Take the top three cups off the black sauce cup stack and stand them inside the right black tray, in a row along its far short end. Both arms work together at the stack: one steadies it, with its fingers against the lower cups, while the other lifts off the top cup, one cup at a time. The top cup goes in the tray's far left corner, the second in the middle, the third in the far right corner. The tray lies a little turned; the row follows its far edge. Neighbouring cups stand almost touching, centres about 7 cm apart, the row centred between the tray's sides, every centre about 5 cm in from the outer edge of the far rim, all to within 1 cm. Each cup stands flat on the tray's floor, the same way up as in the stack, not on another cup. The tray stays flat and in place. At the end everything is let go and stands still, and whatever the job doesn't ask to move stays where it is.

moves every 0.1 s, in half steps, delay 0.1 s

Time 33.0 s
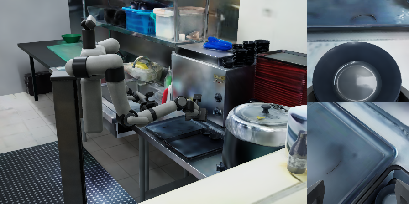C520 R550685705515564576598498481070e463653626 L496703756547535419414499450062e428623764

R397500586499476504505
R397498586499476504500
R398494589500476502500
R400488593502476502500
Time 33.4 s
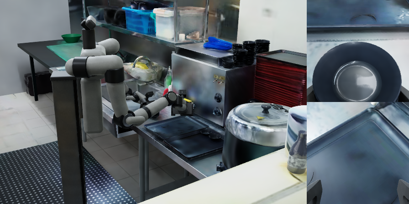C520 R532686721503565576600499497074e461654628 L496703756547535419414499450062e428623764

R400488593502478502500
R400490591500478502500
R400496589499476504500
R403496587499478504500
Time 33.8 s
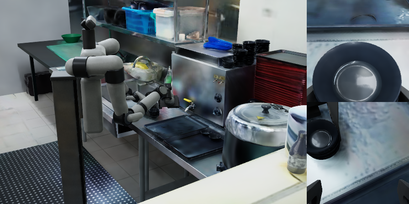C520 R509682742487564576599499517074e459653635 L496703756547535419414499450062e428623764

R422508578500482502505
R436520568500486500505
R462538543500492502500
R472542528
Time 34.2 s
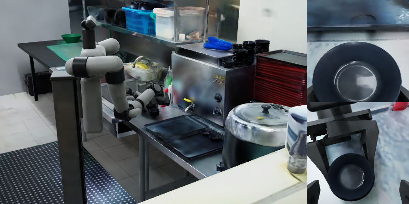C520 R497685754480564574597500526078e459652643 L496703756547535419414499450062e428623764

R485536518
R492528511
R495520507
R495516505
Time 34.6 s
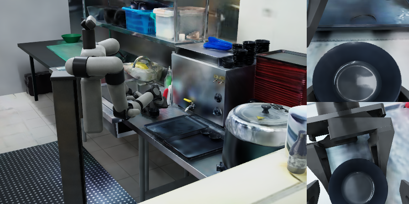C520 R495692758479564574596500527078e458652646 L496703756547535419414499450062e428623764

R495512503
R497510504
R496506501
R496504501
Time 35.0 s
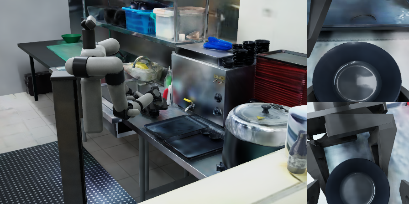C520 R495693758479564574596500527078e458652646 L496703756547535419414499450062e428623764

R496502501
R496502499
R496502499
R496504499
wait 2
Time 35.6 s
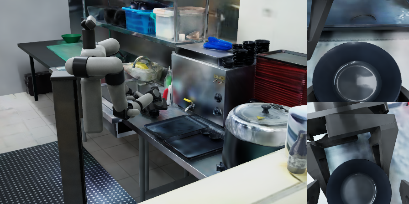C520 R494694758479564574596501527078e458652647 L496703756547535419414499450062e428623764

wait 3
R498502500
hold
hold
R500500500500500498495
R500500500500500498495
R500500500500500500492
R498502500500500500492
R498500500500498500492
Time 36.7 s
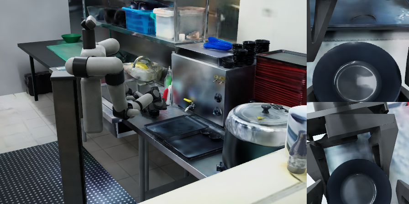C520 R494694759479564574596500527069e457652647 L496703756547535419414499450062e428623764

R500500500500500500492
R500500500500500500492
R500500498500500500492
R500500498500500500495
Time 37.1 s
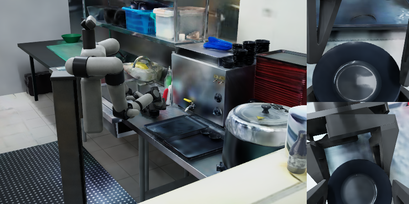C520 R494694759479564574596500527062e457652646 L496703756547535419414499450062e428623764

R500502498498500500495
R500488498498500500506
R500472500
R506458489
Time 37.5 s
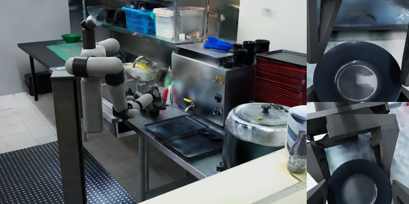C520 R494693758479564574596501527062e458652646 L496703756547535419414499450062e428623764

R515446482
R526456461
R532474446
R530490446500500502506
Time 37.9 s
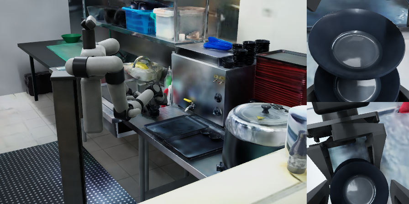C520 R497684753479564574596499528058e459652642 L496703756547535419414499450062e428623764

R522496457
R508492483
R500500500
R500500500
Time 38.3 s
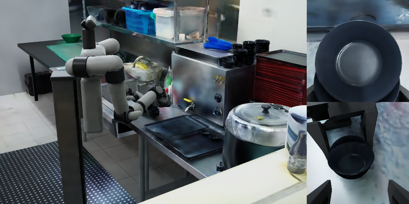C520 R501685746479565573596500527055e460653637 L496703756547535419414499450062e428623764

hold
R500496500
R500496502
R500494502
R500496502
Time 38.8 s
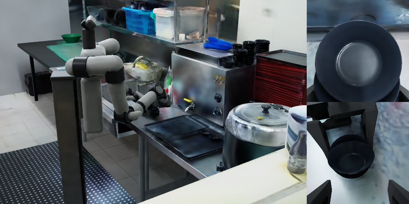C520 R501685746479565573596500527055e460653637 L496703756547535419414499450062e428623764

hold
R497500508492496497500
R492500515487494494500
R486498528477488491513
R485500534469484488513
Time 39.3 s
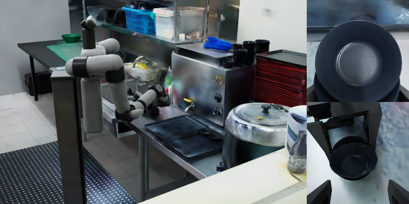C520 R499685749477571567595500532060e463649640 L496703756547535419414499450062e428623764

R487498533471486488515
R492494531475488488508
R493506523479490491509
R493512521483492493505
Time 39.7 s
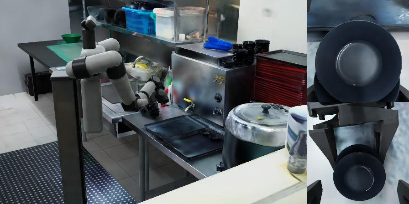C520 R496687755477583551591500541076e468642649 L496703756547535419414499450062e428623764

R496514516490496497500
R497516510
R499516506
R501516504
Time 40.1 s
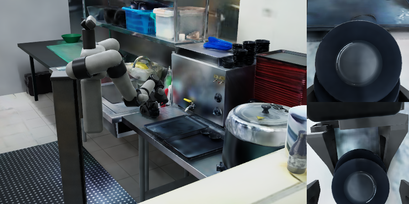C520 R495689756476585547590502543078e469638653 L496703756547535419414499450062e428623764

R499512504
R499508504
R502504502
hold
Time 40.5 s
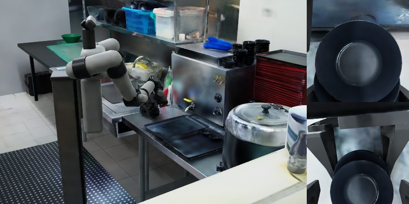C520 R494692757476585547590502543078e469639654 L496703756547535419414499450062e428623764

hold
hold
hold
hold
hold
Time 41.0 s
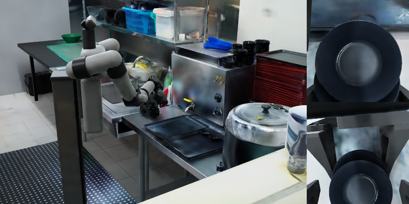C520 R494691757477585547590501543078e469639654 L496703756547535419414499450062e428623764

hold
R500504500
R502508500
R502508500
R500506500
hold
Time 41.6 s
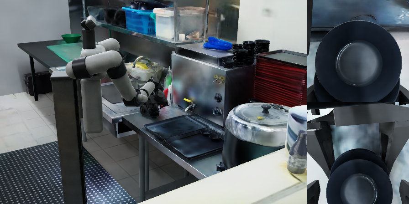C520 R495693757477585547590501543078e469639654 L496703756547535419414499450062e428623764

hold
R500500500500500498495
R500502500500500498495
R500502500500500500492
R500500500500500500492
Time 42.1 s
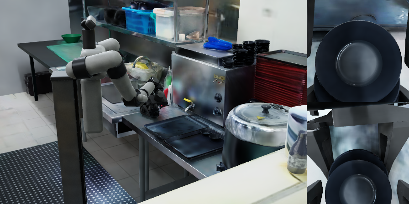C520 R495693757477585547590500543071e468639654 L496703756547535419414499450062e428623764

R498500500500500500492
R500500498500500500492
R500500498500500500492
R500502500498500500494
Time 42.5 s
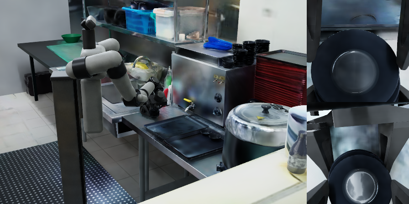C520 R495693757477585547590500543057e468639654 L496703756547535419414499450062e428623764

hold
hold
hold
hold
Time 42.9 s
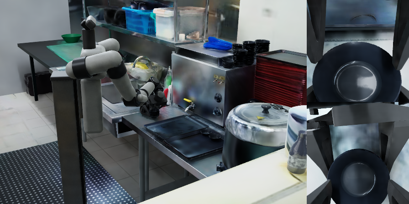C520 R495693757477586547590500543055e468639654 L496703756547535419414499450062e428623764

R500482502508502503500
R498466502513502506500
R505454491525504512500
R511454477530508516500
R525472453534508517500
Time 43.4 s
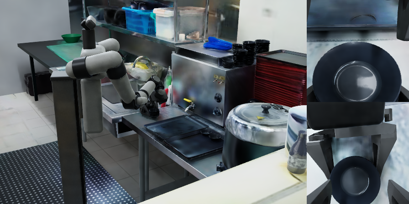C520 R497683757476576560592498539055e467643648 L496703756547535419414499450062e428623764

R529486439534506519500
R528498445526506516500
R516500460519504511500
R498496484511500506500
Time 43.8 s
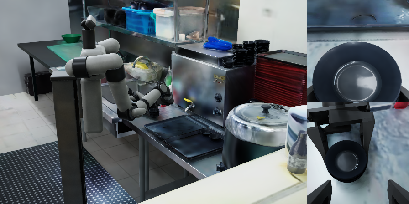C520 R503681747472561574594500535055e463650638 L496703756547535419414499450062e428623764

R499494496
R498496500
R498496500
R498496500
R498496502
hold
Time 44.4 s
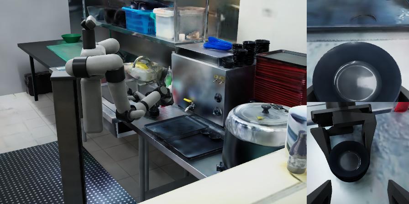C520 R503681746472559575594500535055e462651637 L496703756547535419414499450062e428623764

hold
hold
R490508513498502500508
R480520527494506499508
R467530544492510497517
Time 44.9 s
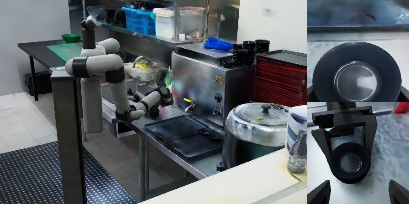C520 R501681749472559576594499535061e461652639 L496703756547535419414499450062e428623764

R463542549490512499513
R472544538490510499512
R482540528494508499506
R494532515496506497500
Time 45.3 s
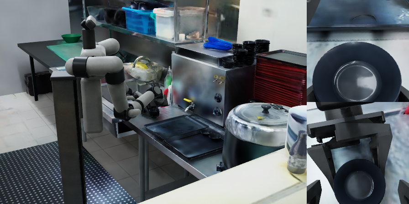C520 R495688757477563575596500529078e458652644 L496703756547535419414499450062e428623764

R497530510
R499524506
R501516504
R504514503
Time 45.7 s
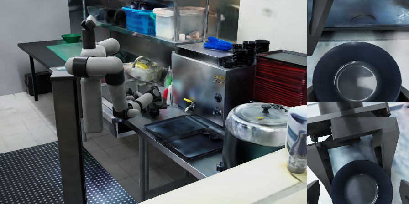C520 R493692758478563574596501528078e457652646 L496703756547535419414499450062e428623764

R504514501
R502510500
R504506501
R504504501
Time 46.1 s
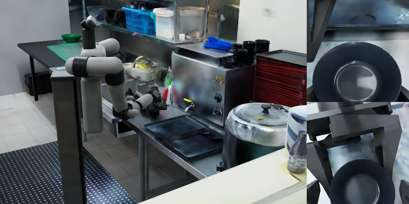C520 R493694758478563574596501528078e457652646 L496703756547535419414499450062e428623764

R504504501
R502504498
hold
hold
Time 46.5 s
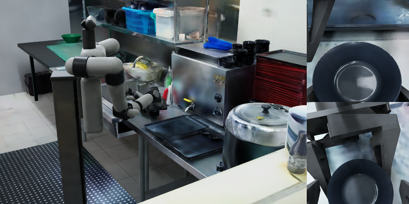C520 R494694758479564574596500528078e457652646 L496703756547535419414499450062e428623764

hold
R500504500
R500504500
hold
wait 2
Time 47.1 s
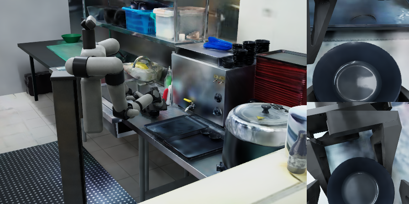C520 R494695758479564574596500528078e457652646 L496703756547535419414499450062e428623764

hold
R502496500
R502496500
R502496500
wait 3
R500498500
R500496500
hold
hold
R500498500500500500495
R500498500500500500495
R500498500500500500492
R500500500500500500492
R500500500500500500492
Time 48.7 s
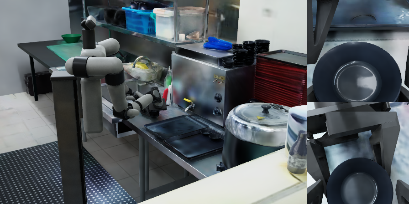C520 R494694758479564574596500527066e457652646 L496703756547535419414499450062e428623764

R500500500500500500492
R500500500500500500492
R500500500500500500492
R500500500500500500495
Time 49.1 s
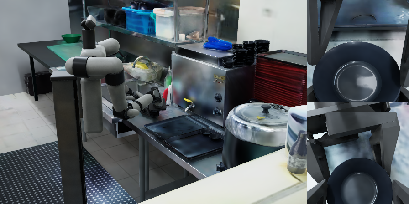C520 R494694758479564574596500527063e457652646 L496703756547535419414499450062e428623764

R500500500500500502506
R500486500
R498470500
R507456491
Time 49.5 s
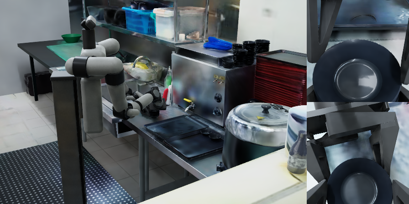C520 R495692758479564574596501527063e458652646 L496703756547535419414499450062e428623764

R511452479
R522470457
R529486441
R528498443
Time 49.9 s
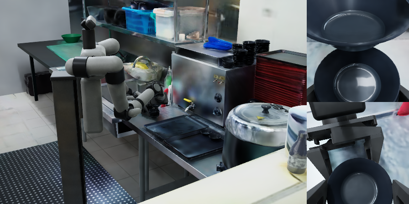C520 R499683752479563574596500528063e459652642 L496703756547535419414499450062e428623764

R521500454
R507500479
R501502492
R498504498
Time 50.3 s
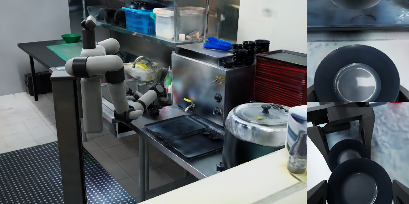C520 R501683747479564574596500527063e460652637 L496703756547535419414499450062e428623764

R498502498
R498504498
R498504498
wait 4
R512500484500504500500 L500500500500500500528
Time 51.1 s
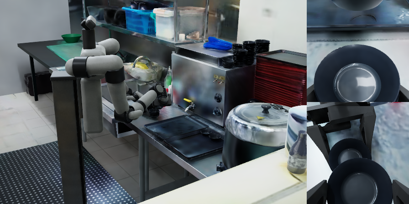C520 R501683747479564574596501527063e460653636 L496703756547535419414499450062e428623764

R525500469500510500500 L500500502500498500528
R547502440498518500500 L500500500500500500519
R559506424498524500500
R570510405500528500500
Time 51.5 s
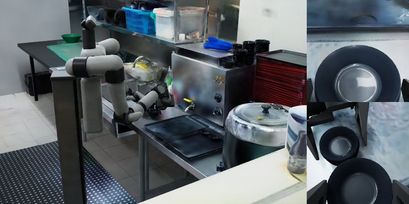C520 R509682739485564575598500519063e459654633 L496703756547535419414499450089e428623764

R571512399500530502500
R576512396498532502500 L489496519
R575508400500530500500 L481494534
R575506400500530500500 L473486549
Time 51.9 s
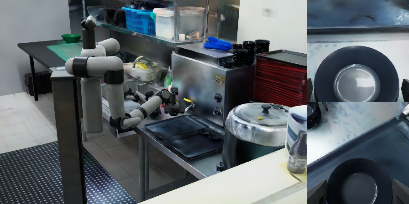C520 R525683718501564577600500498063e456656624 L496702757546534418413500451089e427623764

R575508400500532500500 L464484555
R573506401500532500500 L464474557
R573506401500530500500 L466466554
R575506400500530500500 L474462541
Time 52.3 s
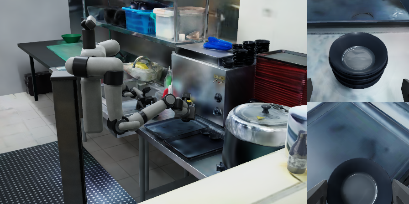C520 R543684695520564574597500474063e454658618 L489697768547534419414499450089e425621766

R577506400500532500500 L482462530
R576508404500532500500 L485472518
R576508404500530502500 L484482514
R578508408500528502500 L487494504
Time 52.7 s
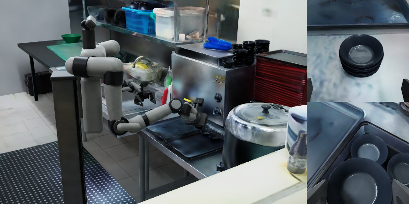C520 R557685676534564569590500456063e456657617 L487691773548534419414500449089e423617768

R585502413500528498500 L492500499
R586518448502520498500 L494502497
R584536476502512498500 L494502497
R568540508 L494502497
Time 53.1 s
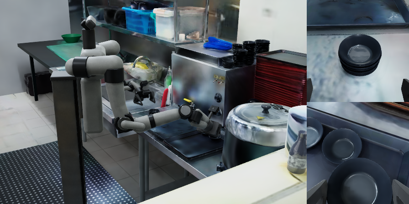C520 R573689659545565561581501441063e463654619 L487691773547535419414500449089e422616768

R557532522 L494502497
R543522522 L496502499
R532518519
R520512513
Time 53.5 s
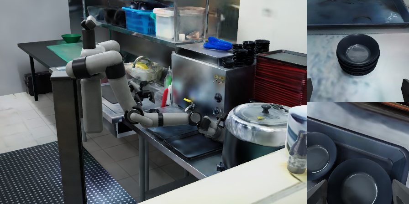C520 R583697661545565562580501440063e472646624 L486691773547535419414499450089e422616768

R512512512 Le490502503
R509508509 Le490502503
R509508507
R507502507
